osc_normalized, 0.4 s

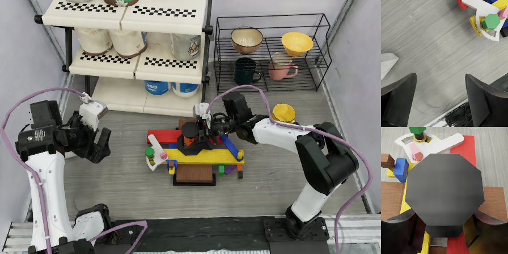R 279 18 124, 0 94 -35, 100 1 1, 46. L 208 295 226, 56 -38 -74, -56 -83 0, 70. Camera -193 21 953, 53 0 -85, -2 -100 -1

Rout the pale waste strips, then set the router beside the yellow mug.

[-0.009, -0.001, 0.005, 0.008, 0.012, 0.016, 0.98, 0.000, 0.000, 0.000, 0.000, 0.000, 0.000, -0.36]
